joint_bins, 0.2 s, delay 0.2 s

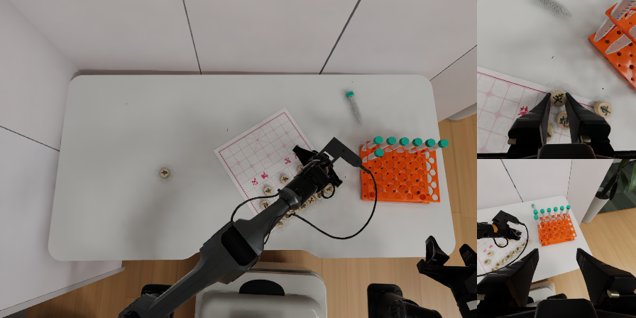R joints -19 24 -34 2 56 -2, 164 -351 272, 72 -17 -67, -24 -97 -2, 67. L joints -48 154 -128 3 40 -9, 404 -160 24, 36 -33 -87, -67 -75 1, 24. Camera 210 92 938, 22 0 -98, -1 -100 0

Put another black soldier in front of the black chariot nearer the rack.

128 128 128 128 128 128 173 128 126 126 129 133 128 101
